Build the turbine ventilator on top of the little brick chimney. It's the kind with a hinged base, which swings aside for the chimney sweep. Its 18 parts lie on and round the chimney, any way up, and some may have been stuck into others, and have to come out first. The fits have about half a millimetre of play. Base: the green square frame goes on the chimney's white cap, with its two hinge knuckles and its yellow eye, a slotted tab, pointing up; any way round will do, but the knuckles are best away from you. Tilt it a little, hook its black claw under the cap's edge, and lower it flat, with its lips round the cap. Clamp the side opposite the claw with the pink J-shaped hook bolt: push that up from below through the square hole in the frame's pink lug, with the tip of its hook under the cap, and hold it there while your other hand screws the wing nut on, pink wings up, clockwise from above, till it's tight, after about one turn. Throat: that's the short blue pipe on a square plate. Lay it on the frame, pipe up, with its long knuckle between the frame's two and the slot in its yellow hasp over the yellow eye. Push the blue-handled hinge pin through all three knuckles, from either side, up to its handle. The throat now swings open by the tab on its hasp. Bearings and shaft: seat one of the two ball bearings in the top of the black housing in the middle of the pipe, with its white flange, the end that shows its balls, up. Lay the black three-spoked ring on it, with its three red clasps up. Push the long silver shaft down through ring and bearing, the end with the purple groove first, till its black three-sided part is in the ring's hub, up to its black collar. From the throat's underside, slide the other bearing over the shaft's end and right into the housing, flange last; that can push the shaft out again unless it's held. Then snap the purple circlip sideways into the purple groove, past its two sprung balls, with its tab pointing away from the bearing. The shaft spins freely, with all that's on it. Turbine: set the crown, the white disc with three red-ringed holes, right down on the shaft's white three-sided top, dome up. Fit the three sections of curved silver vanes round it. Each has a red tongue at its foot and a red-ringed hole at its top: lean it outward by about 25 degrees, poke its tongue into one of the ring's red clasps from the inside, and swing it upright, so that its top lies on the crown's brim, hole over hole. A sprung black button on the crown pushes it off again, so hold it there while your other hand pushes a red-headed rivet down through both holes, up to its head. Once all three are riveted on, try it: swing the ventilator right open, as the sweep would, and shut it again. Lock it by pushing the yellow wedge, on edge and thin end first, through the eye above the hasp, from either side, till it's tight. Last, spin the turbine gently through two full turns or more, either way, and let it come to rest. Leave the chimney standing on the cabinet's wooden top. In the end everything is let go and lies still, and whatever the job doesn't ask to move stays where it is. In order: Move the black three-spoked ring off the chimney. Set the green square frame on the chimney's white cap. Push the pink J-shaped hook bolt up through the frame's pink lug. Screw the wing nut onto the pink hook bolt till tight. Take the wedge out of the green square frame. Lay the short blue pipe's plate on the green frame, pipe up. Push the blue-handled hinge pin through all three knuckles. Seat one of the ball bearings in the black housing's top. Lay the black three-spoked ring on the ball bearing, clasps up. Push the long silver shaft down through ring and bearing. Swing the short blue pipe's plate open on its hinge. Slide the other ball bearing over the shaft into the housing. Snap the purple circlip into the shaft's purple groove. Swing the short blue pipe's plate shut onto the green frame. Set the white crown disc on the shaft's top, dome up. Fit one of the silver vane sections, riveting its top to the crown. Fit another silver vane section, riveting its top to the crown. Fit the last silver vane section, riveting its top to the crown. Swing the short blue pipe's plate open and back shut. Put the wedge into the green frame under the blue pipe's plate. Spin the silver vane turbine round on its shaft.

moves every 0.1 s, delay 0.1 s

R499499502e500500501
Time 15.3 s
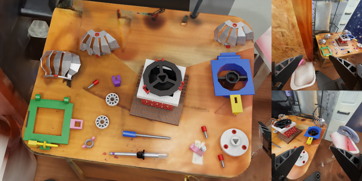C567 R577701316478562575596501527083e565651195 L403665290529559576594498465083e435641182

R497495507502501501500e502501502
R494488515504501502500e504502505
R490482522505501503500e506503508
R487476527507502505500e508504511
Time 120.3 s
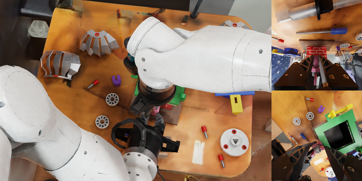C567 R510707327497600500556502583048e569602296 L512716328520555581403499525013e455617292

R506499499500436497500e467448512
R512499499500431496500e465451509
R516498499501430495500e469459505
R516498501501437495500e475470502
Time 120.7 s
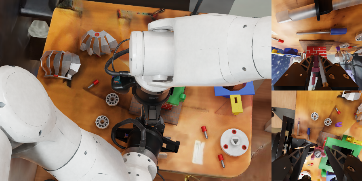C567 R509707327496600499473500596048e560590299 L511716328520555581403499525013e455617292

R509498502501447497500
R505499502501450498500
R503499502501449499500
R502499502501449500500
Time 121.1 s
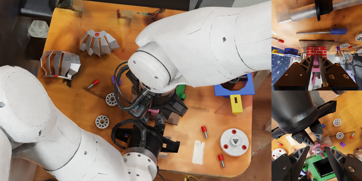C567 R511707327499600499412500547048e553582299 L512716328520555581403499525013e455617292

R503499502501472500460
R503499501501494499460
R501499501501500499467
R502500501500500499480 L498500501
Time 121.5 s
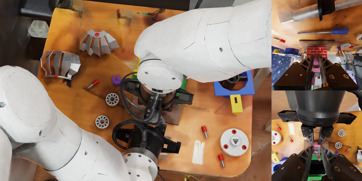C567 R511707327499600499403499524021e550580299 L512716328521555581403500526013e455617292

R502500501500500499480 L498500501
R502500501500500500480 L498500501
R502500501 L498500501
R502500501 L498500501
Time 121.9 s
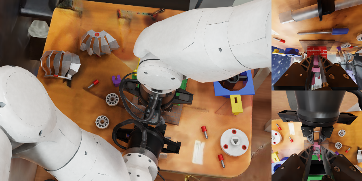C567 R511707327499600499403499523021e551580299 L512716328521555581403500526013e455617292

R502500501500523499490 L498500501
R502501501500546499490 L498500501
R503501501500552499490
R503501500499552499490
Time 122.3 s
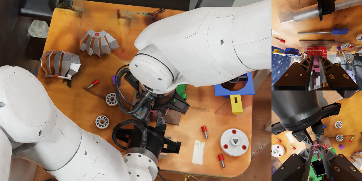C567 R511707328499600500429499570021e554583299 L512716328521555581403500526013e455617292

R503501500499552499490
R503502499499552499490 L498500501
R503502498499552499490 L498501501
R503502498499552500490 L498501501
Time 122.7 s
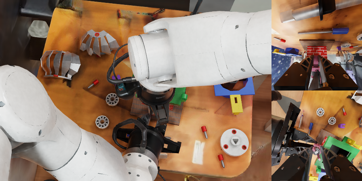C567 R511707328499600501499499600021e562591298 L512716328521555581403500526012e455617292

R502502497498553500490 L498501501
R502501497498553500490 L498501501
R502501496497554500490e510518495 L498501501
R501501495497559500490 L498501501
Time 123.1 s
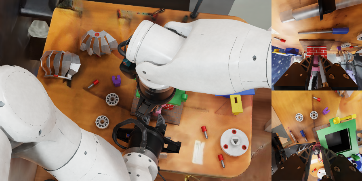C567 R511707328498600501562501578021e570603296 L512716328521555581403500526012e455617292

R502500495497566499490
R502500494497571498490
R502500494496572498490
R501500494496565499490
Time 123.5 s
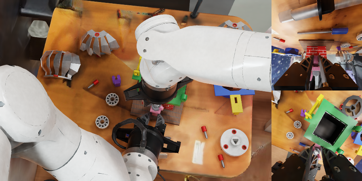C567 R511707328499600501600501500021e572606295 L512716328521555581403500526013e455617292

R499500495498532500490
R499500495498506501490e504511495
R499500495e503509496
R498500495
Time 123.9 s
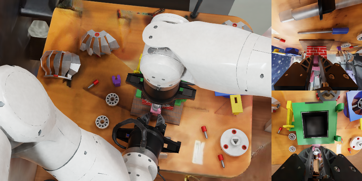C567 R512707328499600500596501472021e574610293 L512716328521555581403500526012e455617292

R499500495
R499500495
R499500495
R499500495
R499500495
R499500495
R499500495
R499500495
R499500495
R499500495
R499500495
R498500495499499499490
R498500495500498498490
R498500495499511499490
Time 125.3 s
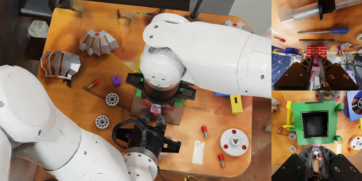C567 R512707328499600501596501473021e574611293 L512716328521555581403500526012e455617292

R498500495499525500490e504517493
R497500495499529501490e505522490
R497500496498530501490
R497500496498530501490
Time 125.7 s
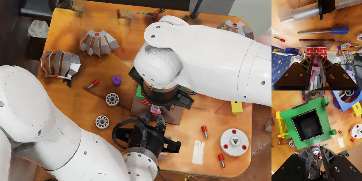C567 R511707328501600501578500437021e575616290 L512716328521555581403500526012e455617292

R498500497499530501490
R498500497499517501490e502513493
R498500497499504501490e500509495
R498500497
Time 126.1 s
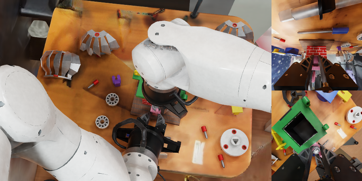C567 R511707328500600501559501419021e576620288 L512716328521555581403500526013e455617292

R498500497
R498500497
R498500497
R498500497
R498500497
R498500497
R498500497
R498500497
R498500497
R498500497
R498500497
R498500497
R498500497499500500517
R498500497499500500517
R498500497499500500515
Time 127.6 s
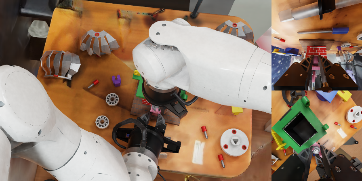C567 R511707327500600499559500419035e576620288 L512716328521555581403500526013e455617292

hold
R501500502
R501500502
R501500502
R500489504501498500500
R499478506501496499500
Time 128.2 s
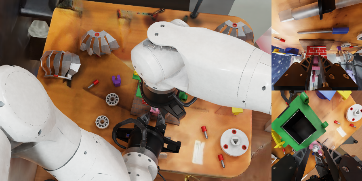C567 R511707327500600500559500419037e575620288 L512716328521555581403500526013e455617292

R496477513503492499479
R493483517504489499479
R492491520504486497489
R492496524505484496500
